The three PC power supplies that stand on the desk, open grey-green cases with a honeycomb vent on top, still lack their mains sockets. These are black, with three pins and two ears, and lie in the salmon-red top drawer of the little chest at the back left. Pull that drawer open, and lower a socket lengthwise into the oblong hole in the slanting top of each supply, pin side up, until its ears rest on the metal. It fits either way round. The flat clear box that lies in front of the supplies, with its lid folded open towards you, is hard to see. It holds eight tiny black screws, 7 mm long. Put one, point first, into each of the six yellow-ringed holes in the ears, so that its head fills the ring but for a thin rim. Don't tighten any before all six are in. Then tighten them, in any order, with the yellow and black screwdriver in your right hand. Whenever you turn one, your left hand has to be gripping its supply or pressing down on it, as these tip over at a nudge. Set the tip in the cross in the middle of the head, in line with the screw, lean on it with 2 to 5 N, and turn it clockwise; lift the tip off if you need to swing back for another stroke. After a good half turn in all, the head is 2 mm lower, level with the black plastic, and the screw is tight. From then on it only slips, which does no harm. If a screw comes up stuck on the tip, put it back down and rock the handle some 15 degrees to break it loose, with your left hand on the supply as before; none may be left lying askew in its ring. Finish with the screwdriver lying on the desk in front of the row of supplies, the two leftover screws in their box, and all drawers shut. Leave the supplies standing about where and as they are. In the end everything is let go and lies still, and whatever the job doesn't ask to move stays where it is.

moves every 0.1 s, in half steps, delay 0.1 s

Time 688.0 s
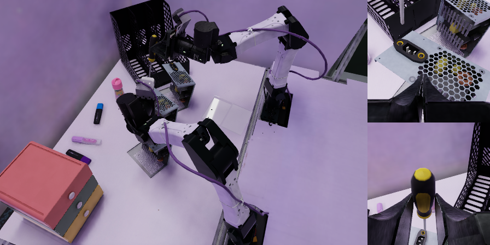C553 R474653447412497548546524586026 L471695424517520596598502482000

R498498494 L501500496494498493500
R498498494 L499500496494498493500
R498498494 L499498498494498493500
R498498494 L499498498494498493500
R499498496 L499498498494498493500
R499498496 L501500496496498493500
R499498496 L501500498497498495500
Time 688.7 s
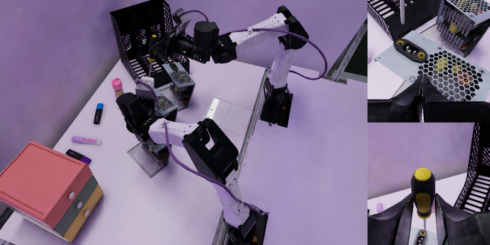C553 R474653447412497548546524586026 L471695423517521596598502482000

L501500498496498493500
L501500496496498493500
L501502498497498495500
L501502498497498495500
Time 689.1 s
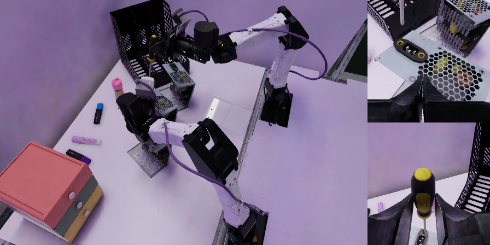C553 R474653447412497547545524586026 L471695423517521596598502482000

L501502496497498495500
R488490470506466500490 L501502498497498495500
R475482438513434501490 L501502496497498495500
R492474423520400511490 L501502496497498495500
R517468425525380522490 L501502498497498495500
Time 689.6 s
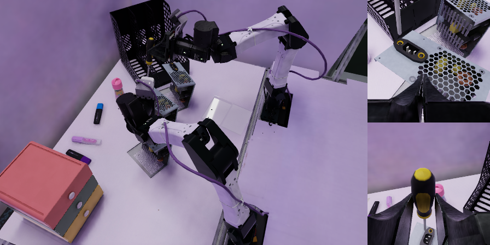C553 R470652441404496527525522594026 L471695423517521596598502482000

R546478434526372528490 L501502498497498495500
R559480434527368530490 L501502496497498495500
R562488431527366530490 L501504496497498495500
R567498432528366528490 L501504498497498495500
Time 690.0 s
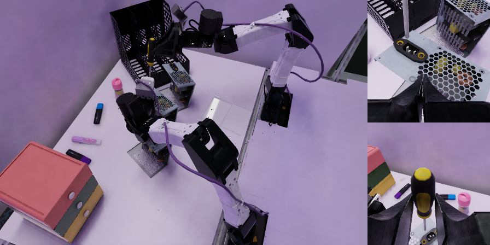C553 R474650439403487480478515596026 L471695423517521596598502482000

R552514449527374522490 L501504496497498495500
R532536466526386514490 L501504496497498495500
R507532488517428508490 L501504498497498495500
R497522503508468506490 L501504498497498495500
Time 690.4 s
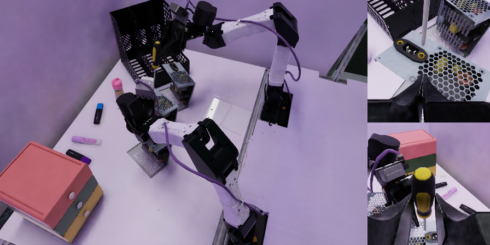C553 R478653436430483431430502571026 L471695423517521596598502482000

R501514502502492501490 L501504498497498495500
R498508501 L501504498497498495500
R495516503 L501504498497498495500
R493518504497502495490 L501504498497498495500
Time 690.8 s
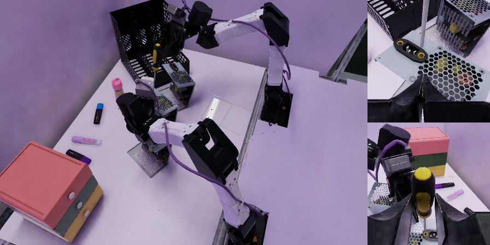C553 R478654436437483424423497564026 L471695423517521596598502482000

R493520504496502493490 L501504496497498495500
R491522505496504493490 L501504496497498495500
R491524505495504491490 L501504498497498495500
R491524506495504491490 L501504496497498495500
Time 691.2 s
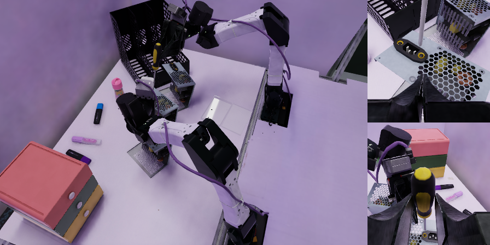C553 R479653436438482424423495564026 L471695423517521596598502482000

R491524506495504491490 L501504496497498495500
R491524506495504491490 L501504496497498495500
R491524505495504491490 L501504498497498495500
R491520505496504493490 L501504498497498495500
R491512505497504495490 L501504498497498495500
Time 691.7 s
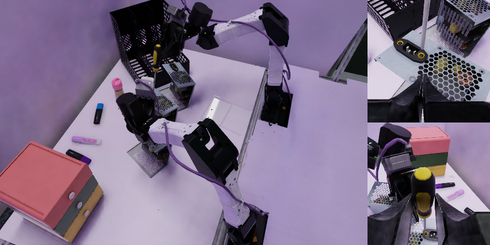C553 R478656436437483424423498564026 L471695423517521596598502482000

R495502505 L501504496497498495500
R497498503 L501504496497498495500
L501504496497498495500
L501504498497498495500
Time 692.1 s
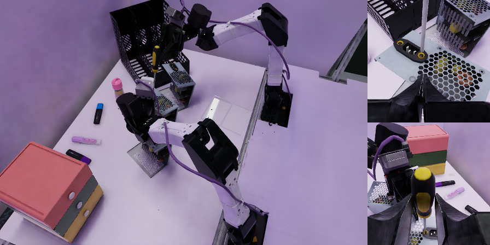C553 R478657436436483425424500565026 L471695423517521596598502482000

L501504498497498495500
L501504498497498495500
L501504498497498495500
R503500503 L501504496497498495500
R506500509499502498490 L501504496497498495500
R506500507 L501504498497498495500
R505500505 L501504498497498495500
R505496503 L501504498497498495500
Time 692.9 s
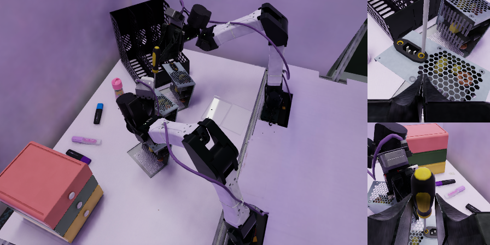C553 R477658437436484425424502565026 L471695423517521596598502482000

R505492503 L501504498497498495500
R505492503 L501504498497498495500
R505492503 L501504496497498495500
R505492503 L501504498497498495500
R505490503 L501504498497498495500
R505490503 L501504498497498495500
R504490501 L501504496497498495500
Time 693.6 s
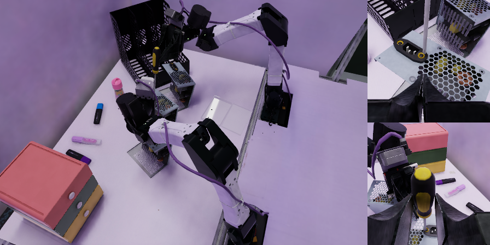C553 R477658437435484426424502565026 L471695423517521596598502482000

R506490498 L501504496497498495500
R506490498 L501504498497498495500
R504492499 L501504498497498495500
L501504498497498495500
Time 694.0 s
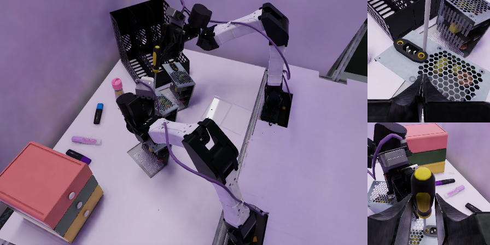C553 R478657437435483426425501566026 L471695423517521596598502482000

L501504496497498495500
L501504498497498495500
L501504498497498495500
L501504496497498495500
L501504498497498495500
L501504496497498495500
L501504498497498495500
L501504498497498495500
L501504496497498495500
L501504498497498495500
R495504497 L501504496497498495500
R492506494500498500490 L501504498497498495500
R492504494 L501504498497498495500
R492504494 L501504498497498495500
R491506496 L501504496497498495500
R491504498 L501504498497498495500
R491504498 L501504496497498495500
R491504498 L501504496497498495500
R491504498 L501504498496498493500
R493502498 L501504498497498495500
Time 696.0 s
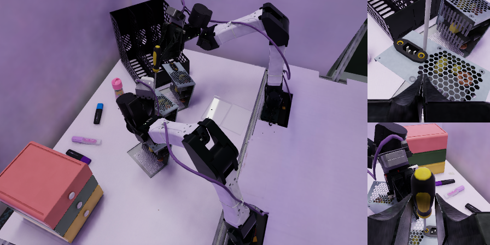C553 R478657437435484426425501566026 L471695423517521596598502482000

R497496497 L501504496497498495500
R499490496 L501504498497498495500
R501490496 L501504498497498495500
R501492496 L501504496497498495500
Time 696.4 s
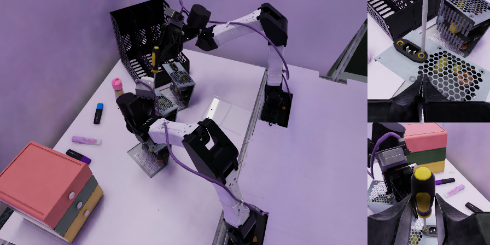C553 R477658437435484426425502566026 L471695423517521596598502482000

R501496496 L501504498497498495500
R501498498 L501504498497498495500
L501504498497498495500
L501504498497498495500
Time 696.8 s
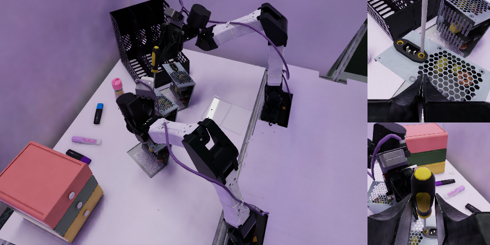C553 R477657437436484425424501565026 L471695423517521596598502482000

L501504496497498495500
R501498504 L501504496497498495500
R502498506 L501504498497498495500
R502498506 L501504498497498495500
R502498506 L501504498497498495500
R502500506 L501504498497498495500
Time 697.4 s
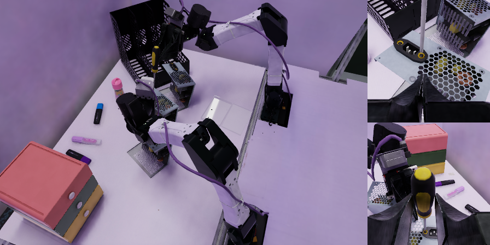C553 R477657437436483425424501565026 L471695423517521596598502482000

R502500506 L501504498497498495500
R502500506 L501504496497498495500
R501500504 L501504496497498495500
L501504498497498495500
L501504498497498495500
R495512503501500498490 L501504496497498495500
R488528503500500494490 L501504496497498495500
R487558499497502482490 L501504498497498495500
R486588493496502470490 L501504498497498495500
R488586493496514470490 L501504496497498495500
R489582497496524470490 L501504498497498495500
R489588499497540466490 L501504496497498495500
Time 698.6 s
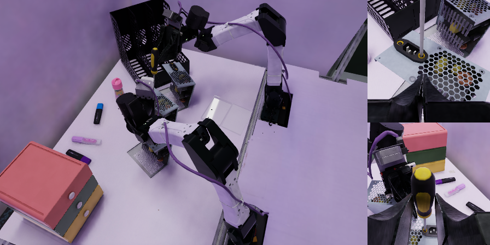C553 R476659437434484427425504566026 L471695423517521596598502482000

R492594500498552463490 L501506498497498495500
R494598502500558461490 L501506498497498495500
R497604503499558459490 L501504496497498495500
R497608505501558456490 L501504496497498495500
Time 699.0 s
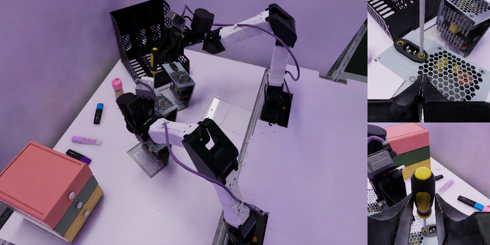C553 R476659437418485445444508582026 L471695423517521596598502482000

R500612508501558456490 L501504498497498495500
R502614508503558456490 L501504498497498495500
R506618509505558455490 L501504498497498495500
R507614511505558455490 L501504498497498495500
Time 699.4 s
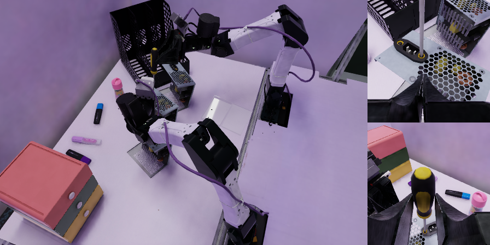C553 R475659437406488469467513594026 L471695423517521596598502482000

R509612510505558457490 L501504498497498495500
R511610510505556457490 L501506496497498495500
R513610509505556457490 L501506498497498495500
R513608509505554457490 L501506498497498495500
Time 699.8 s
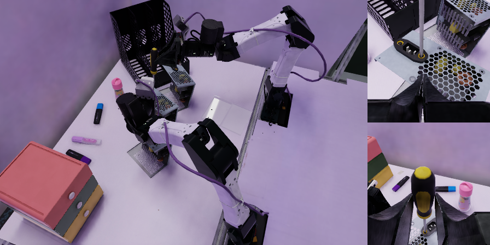C553 R475659437401491491490516598026 L471695423517521596598502482000

R513606509505554457490 L501506498497498495500
R512602507505554457490 L501506498497498495500
R512598507506554459490 L501506496497498495500
R512594505506554461490 L501506498497498495500
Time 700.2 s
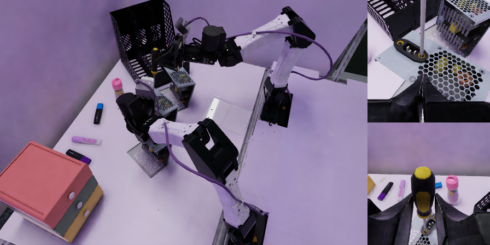C553 R476660437401495516515519597026 L471695423517521596598502482000

R514590505507552463490 L501504498497498495500
R513586503507550463490 L501506498497498495500
R515580502507550465490 L501506496497498495500
R514576498508548467490 L501506498497498495500
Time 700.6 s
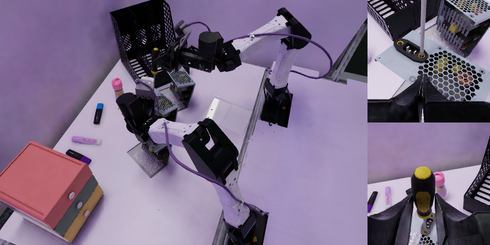C553 R476660438410500543542521588026 L471695423517521596598502482000

R514572496506548467490 L501506498497498495500
R511568493506540469490 L501506498497498495500
R508564490505532472490 L501506498497498495500
R508542492504518482490 L501506498497498495500
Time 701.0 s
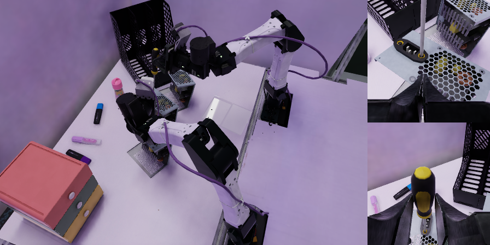C553 R476660438420504560559521578026 L471695423517521596598502482000

R511520493500510492490 L501506498497498495500
R518492499498504501490 L501506498497498495500
R523466502496502507490 L501506498497498495500
R532448504493500512490 L501504498497498495500
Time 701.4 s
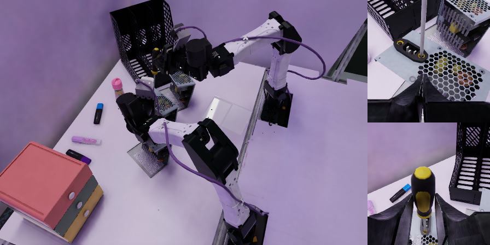C553 R476660438424505565564522574026 L471695423517521596598502482000

R541432508492500517490 L501504498497498495500
R539436508493500514490 L501504498497498495500
R532456504495500512490 L501504496497498495500
R520484499 L501504498497498495500
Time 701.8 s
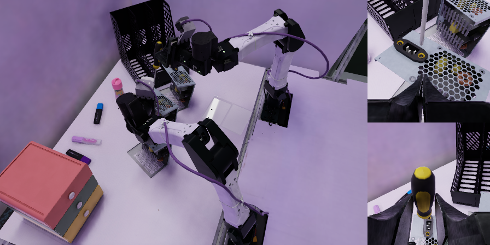C553 R479653439424502565563528573026 L471695423517521596598502482000

R512504493 L501502498497498495500
R500500500 L501504498497498495500
R500500500500500500490 L501502498497498495500
L501502498497498495500
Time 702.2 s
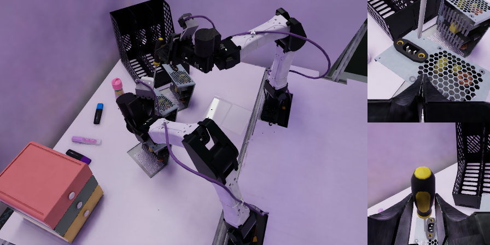C553 R480651440424501565562531572026 L471695423517521596598502482000

L501502496497498495500
L501502498497498495500
L501502498497498495500
L501502498497498495500
L501502498497498495500
L501502496497498495500
L501502496496498493500
L501502498497498495500
L501502498497498495500
R514496492520486474490 L501502498497498495500
R531492485539474446490 L501502498497498495500
R542496472552462432490 L501502498497498495500
R554498461556454431490 L501502498497498495500
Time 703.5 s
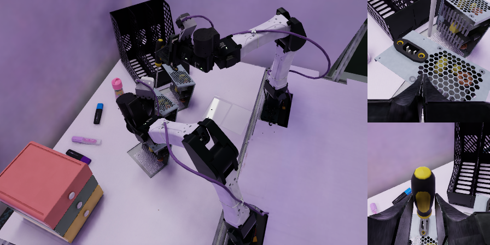C553 R481651438421506561561514578026 L471695423517521596598502482000

R562516452557450433490 L501502498497498495500
R559534451558448432490 L501502498497498495500
R557546451558448432490 L501502498497498495500
R556554454559446434490 L501502496497498495500
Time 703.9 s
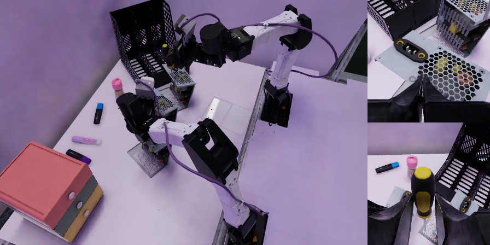C553 R488652432413516547544483588026 L471695423517521596598502482000

R558556455560444436490 L501502498497498495500
R561554457558442439490 L501502498497498495500
R563558458557442441490 L501502498497498495500
R563564458557440441490 L501502498497498495500
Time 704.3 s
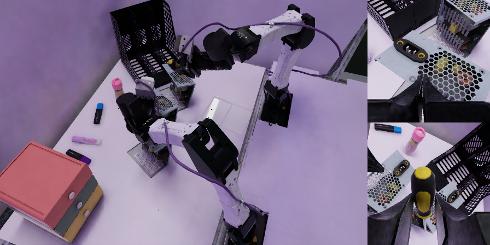C553 R495661425411535529508450586026 L471695423517521596598502482000

R563572456557438441490 L501502496497498495500
R563576458557438441490 L501502498497498495500
R565580458555436444490 L501502498497498495500
R565584458553434444490 L501502498497498495500
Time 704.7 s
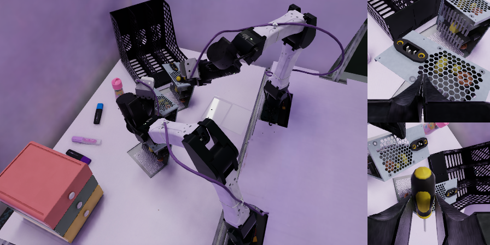C553 R502669418416552515472434570026 L471695423517521596598502482000

R563590458553432444490 L501502498497498495500
R566598460553430442490 L501502498497498495500
R566604460553428442490 L501502498497498495500
R565612458552428440490 L501502498497498495500
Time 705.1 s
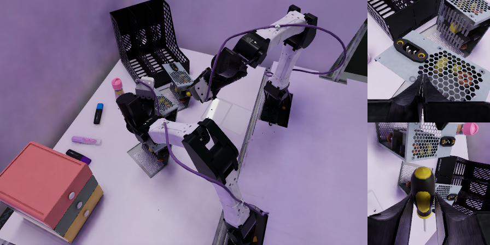C553 R510677411426567502440432543026 L471695423517521596598502482000

R567618457552426440490 L501502498497498495500
R569618457550424439490 L501502498497498495500
R572614458546424440490 L501502498497498495500
R575610461544422439490 L501502498496498493500
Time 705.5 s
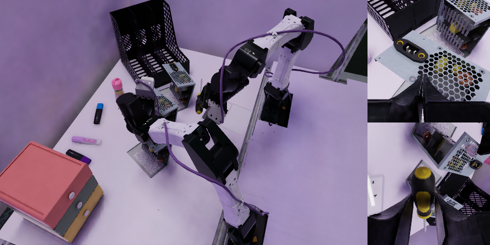C553 R517690404445583496417445507026 L471695423517521596598502482000

R576608461540422440490 L501502498496498493500
R578604460537420438490 L501502498497498495500
R578598460533422439490 L501502496497498495500
R576590461530424440490 L501502496497498495500
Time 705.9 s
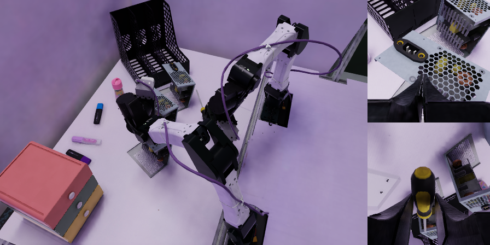C553 R525704397470595496409470470026 L471695423517521596598502482000

R566578461523430446490 L501502498497498495500
R560568461518438452490 L501502498497498495500
R546560469513452463490 L501502496497498495500
R537554476509464473490 L501504498497498495500
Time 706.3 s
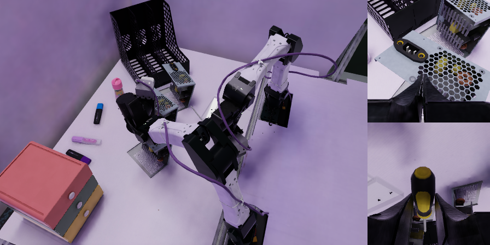C553 R530714391490599498417490444026 L471695423517521596598502482000

R529552484507474480490 L501502498497498495500
R522550490505482486490 L501504498497498495500
R519554493505488488490 L501504496497498495500
R521562501506492490490 L501504498497498495500
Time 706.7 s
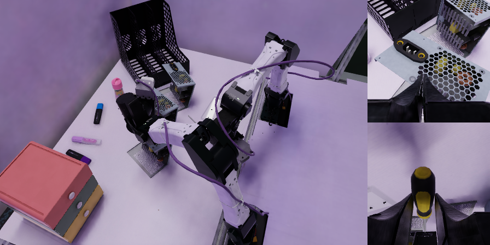C553 R530719388493600498421493439026 L471695423517521596598502482000

R531564514510492485490 L501504498496498493500
R540564525514492482490 L501504498497498495500
R537548521512494484490 L501502498497498495500
R534538518510494485490 L501504498497498495500
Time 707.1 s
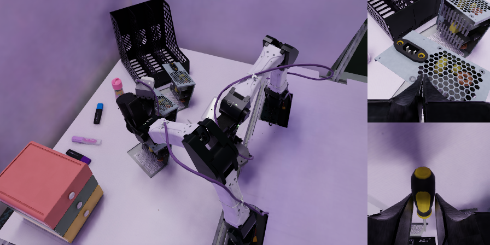C553 R531724388494600499422495438026 L471695423517521596598502482000

R531530516509494487490 L501504498497498495500
R531528514509494487490 L501504498497498495500
R533528516510494485490 L501504498497498495500
R534528518510494485490 L501504498497498495500
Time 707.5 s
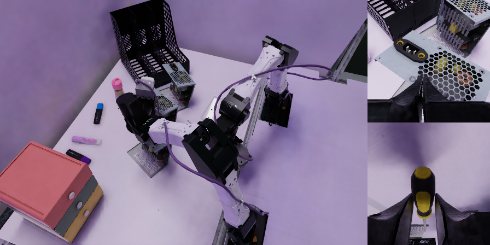C553 R531725388494600498422494438026 L471695423517521596598502482000

R531524516509494487490 L501504498497498495500
R525516514508496490490 L501504498497498495500
R513506509505498495490 L501504498497498495500
R505498505 L501504498497498495500
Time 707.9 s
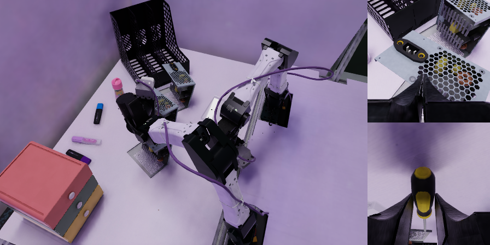C553 R534728389499600501423500436026 L471695423517521596598502482000

R501498504 L501504498497498495500
L501504498497498495500
L501504498497498495500
L501504496497498495500
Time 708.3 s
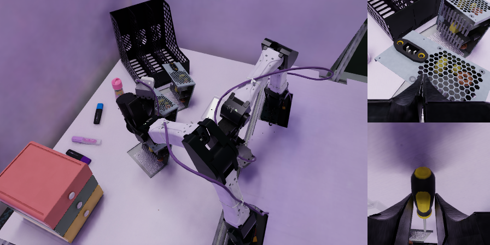C553 R535728390500600502423501436026 L471695423517521596598502482000

L501504498497498495500
R498498499 L501504498497498495500
R498498499 L501504498497498495500
R498498499 L501504498497498495500
R498498499 L501504496497498495500
R498498499 L501504498497498495500
R498498499 L501504498497498495500
R498498499 L501504498497498495500
L501504498497498495500
L501504498497498495500
L501504498497498495500
R498506499 L501504498497498495500
R498512499 L501504498497498495500
R498518499 L501504496497498495500
R498524499 L501504498497498495500
R500528500 L501504498497498495500
R501532504 L501504498497498495500
R503530505 L501504498497498495500
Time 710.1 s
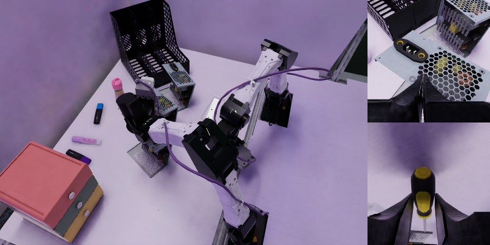C553 R535730389500600502423501436026 L471695423517521596598502482000

R501522504 L501504498497498495500
R501518504 L501504498497498495500
R501514502 L501504498497498495500
R501514504 L501504498497498495500
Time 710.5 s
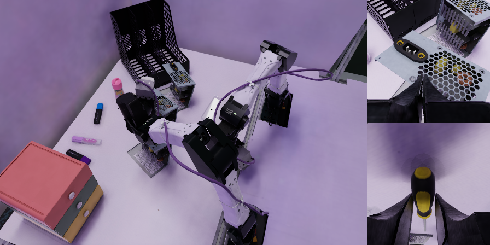C553 R534731389500600502423501436026 L471695423517521596598502482000

R503514505 L501504498497498495500
R503512505 L501504496497498495500
R501508504 L501504498497498495500
L501504498497498495500
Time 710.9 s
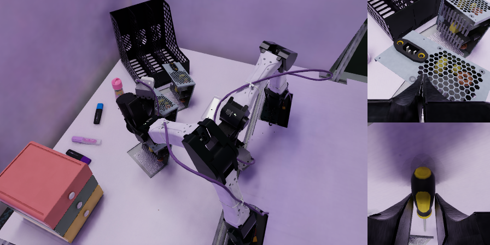C553 R535733390500600503423502436026 L471695423517521596598502482000

L501504498497498495500
L501504498497498495500
L501504496497498495500
R501498502500500500514 L501504498497498495500
R500498500500500500513 L501504498497498495500
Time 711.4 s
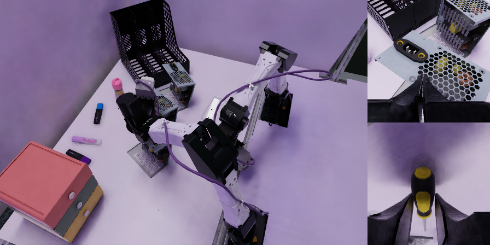C553 R535733390500600502423501436026 L471695423517521596598502482000

R500498500499500498512 L501504498497498495500
L501504498496498493500
L501504498497498495500
L501504498497498495500
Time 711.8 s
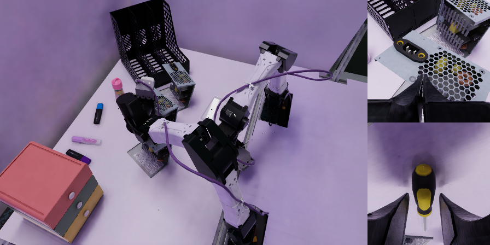C553 R535733390500600502423501436037 L471695423517521596598502482000

L501504498497498495500
L501504498497498495500
L501504496497498495500
L501504498497498495500
L501504498497498495500
L501504498497498495500
L501504498497498495500
L501504498497498495500
L501504498497498495500
L501504498496498493500
R500506500505500505500 L501504498497498495500
R501512502511500510500 L501504498497498495500
R499518504516500512500 L501504498497498495500
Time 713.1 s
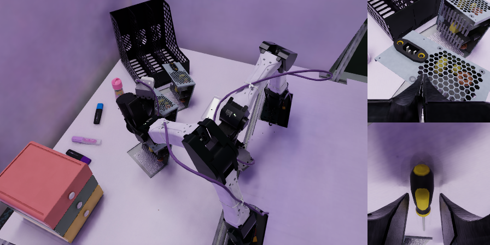C553 R535733389500600502424502436037 L471695423517521596598502482000

R497520505519500516500 L501504496497498495500
R497516503514502515500 L501504498497498495500
R493514506510504514500 L501504498497498495500
R491506505505504511500 L501504498497498495500
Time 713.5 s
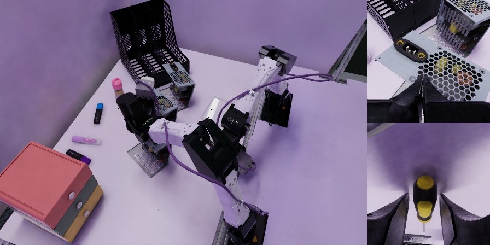C553 R536736390498600509425504434037 L471695423517521596598502482000

R493506506503504510500 L501504498497498495500
R495506505504504507500 L501504498497498495500
R498506507504504507500 L501504498497498495500
R498506509504504507500 L501504498497498495500
